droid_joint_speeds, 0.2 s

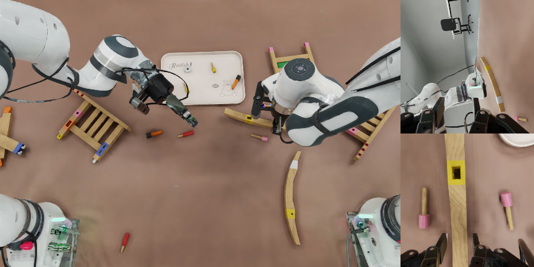R joints 27 13 12 -147 -13 159 -22, 322 -236 25, -1 -5 -100, 97 -25 1, 37. L joints -14 33 -20 -117 -68 99 -111, 276 45 175, -70 -70 -14, 24 -4 -97, 40. Camera -82 7 1034, 35 2 -94, -1 -100 -2

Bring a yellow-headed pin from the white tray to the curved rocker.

[-0.03, -0.08, 0.03, -0.01, 0.06, -0.06, -0.05, 0.56, 0.00, 0.00, 0.00, 0.00, 0.00, 0.00, 0.00, 0.52]
